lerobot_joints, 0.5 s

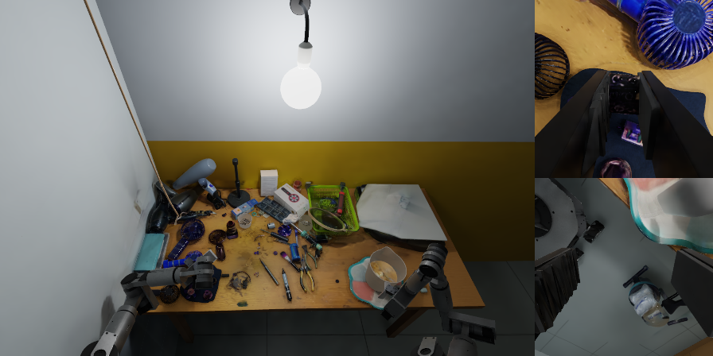R joints 130 -46 -70 -112 81 148 10, 281 -448 115, 0 1 -100, 66 -75 0, 72. L joints 25 76 -41 -103 -49 129 -132, 414 298 63, 27 34 -90, 77 -64 -1, 18. Camera -89 16 1133, 70 -1 -71, 1 -100 2
{"right_j1.pos": 130.1, "right_j2.pos": -46.4, "right_j3.pos": -70.2, "right_j4.pos": -111.7, "right_j5.pos": 81.4, "right_j6.pos": 147.9, "right_j7.pos": 10.0, "right_grip.pos": 100, "left_j1.pos": 25.3, "left_j2.pos": 75.6, "left_j3.pos": -41.4, "left_j4.pos": -103.4, "left_j5.pos": -48.8, "left_j6.pos": 129.2, "left_j7.pos": -132.4, "left_grip.pos": 25}

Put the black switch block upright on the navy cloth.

{"right_j1.pos": 130.1, "right_j2.pos": -46.4, "right_j3.pos": -70.2, "right_j4.pos": -111.7, "right_j5.pos": 81.4, "right_j6.pos": 147.9, "right_j7.pos": 10.0, "right_grip.pos": 100, "left_j1.pos": 27.4, "left_j2.pos": 75.4, "left_j3.pos": -39.7, "left_j4.pos": -103.0, "left_j5.pos": -46.9, "left_j6.pos": 126.6, "left_j7.pos": -132.1, "left_grip.pos": 11}
